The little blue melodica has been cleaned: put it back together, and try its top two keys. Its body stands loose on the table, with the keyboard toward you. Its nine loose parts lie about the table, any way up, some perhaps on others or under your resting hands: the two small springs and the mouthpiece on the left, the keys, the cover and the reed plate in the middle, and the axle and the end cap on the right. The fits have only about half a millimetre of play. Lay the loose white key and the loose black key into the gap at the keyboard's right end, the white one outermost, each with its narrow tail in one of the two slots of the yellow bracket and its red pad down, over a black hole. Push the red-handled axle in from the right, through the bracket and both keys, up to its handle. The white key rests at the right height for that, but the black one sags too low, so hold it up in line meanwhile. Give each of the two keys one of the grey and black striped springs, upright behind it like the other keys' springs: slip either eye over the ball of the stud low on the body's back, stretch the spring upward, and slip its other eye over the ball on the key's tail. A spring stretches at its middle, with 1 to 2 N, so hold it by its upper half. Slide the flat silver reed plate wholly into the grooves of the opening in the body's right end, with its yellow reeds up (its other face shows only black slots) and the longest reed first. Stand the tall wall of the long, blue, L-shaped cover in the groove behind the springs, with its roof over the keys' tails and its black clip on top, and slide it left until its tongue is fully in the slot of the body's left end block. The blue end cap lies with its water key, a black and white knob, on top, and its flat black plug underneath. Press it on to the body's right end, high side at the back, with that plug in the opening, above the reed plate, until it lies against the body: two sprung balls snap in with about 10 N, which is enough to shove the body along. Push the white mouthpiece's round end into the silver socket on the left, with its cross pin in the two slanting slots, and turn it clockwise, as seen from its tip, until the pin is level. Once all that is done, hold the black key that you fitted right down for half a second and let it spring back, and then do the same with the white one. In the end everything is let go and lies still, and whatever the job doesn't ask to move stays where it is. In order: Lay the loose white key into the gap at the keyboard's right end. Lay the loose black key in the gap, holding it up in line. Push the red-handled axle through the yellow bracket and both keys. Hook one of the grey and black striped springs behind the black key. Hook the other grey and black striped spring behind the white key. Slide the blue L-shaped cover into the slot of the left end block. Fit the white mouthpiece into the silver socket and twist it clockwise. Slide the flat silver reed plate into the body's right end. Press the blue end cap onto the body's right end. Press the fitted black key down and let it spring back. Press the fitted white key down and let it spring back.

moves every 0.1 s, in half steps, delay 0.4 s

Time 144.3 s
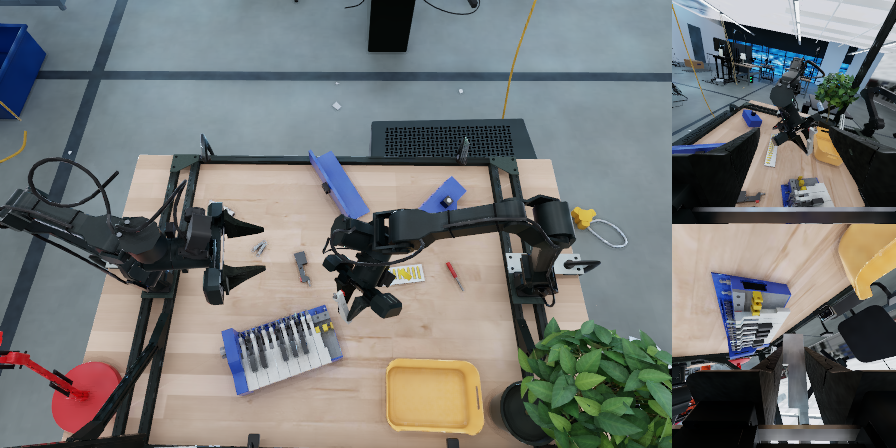C565 R499712300456561434563469429023 L465671321598517511515478404080

L562544462480476524500
L562552458482472523500
L558558453485472522500
L553560451490472517500
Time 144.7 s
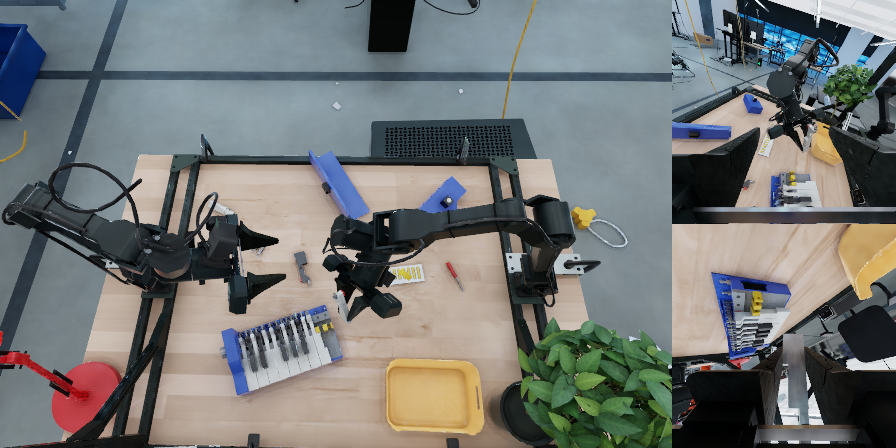C565 R499712300456561434563469429023 L474677316592534518529469410080

L548560454495474513500
L541556459497476508500
L531548465498480505500
L521538473500484504500
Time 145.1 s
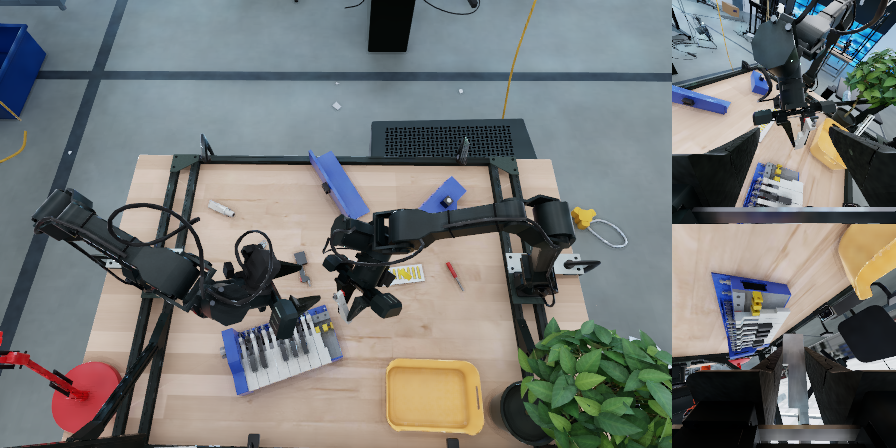C565 R499712300456561434563469429023 L486688306581549531551466421080

L513522484501490502500
L504508494
hold
hold
